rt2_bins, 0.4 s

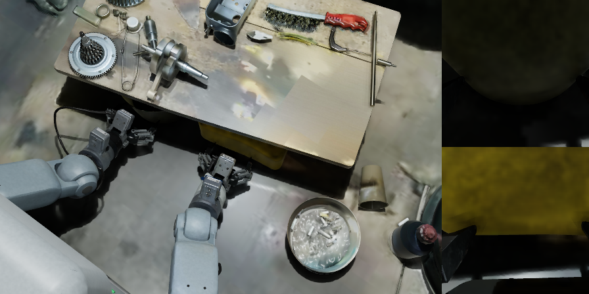R 496 -79 42, 82 19 -53, 22 -98 -1, 101. L 444 183 49, 85 7 -52, 8 -100 0, 101. Camera 155 -278 1476, 22 16 -96, 58 -82 0

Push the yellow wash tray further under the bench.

0 140 130 129 128 126 133 0 134 129 127 128 125 132 0
